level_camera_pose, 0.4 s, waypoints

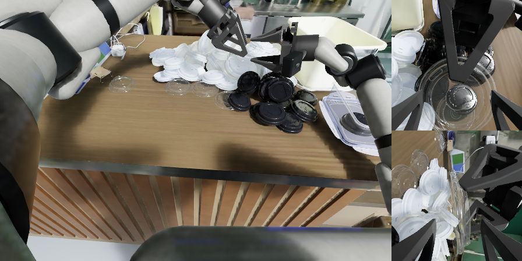R 154 209 494, -90 20 38, -18 -98 8, 48. L 122 205 502, 74 65 -19, -19 -7 -98, 72. Base. Camera 373, 0 72 70, 100 -1 0
R539552373410520538482402508048 L531551375574565481481493402072 B500500500

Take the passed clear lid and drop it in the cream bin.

R536553374410519538482402508048 L530551375574565481481493402071
